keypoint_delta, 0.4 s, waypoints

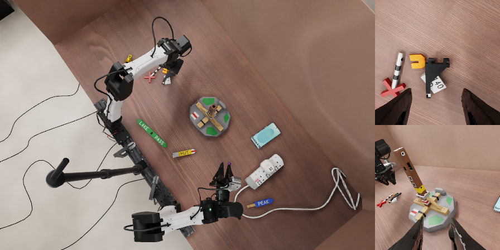R 158 1183 -1, 14 19 97, 92 34 -20, 24. L -79 1307 478, -3 100 6, 90 5 -43, 52. Camera 1406, 0 99 15, 100 0 0

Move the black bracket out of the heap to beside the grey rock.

R500500500496498501504502499 L498528508502498482494501487
